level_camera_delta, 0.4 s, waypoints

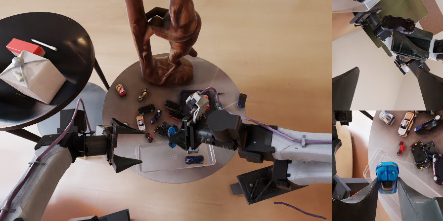R 27 601 197, -81 45 38, 58 52 62, 28. L -82 571 154, 88 42 20, 10 -58 81, 87. Camera 738, 0 90 43, 100 0 0

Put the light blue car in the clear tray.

R500501484453519446472 L441506470513516542500
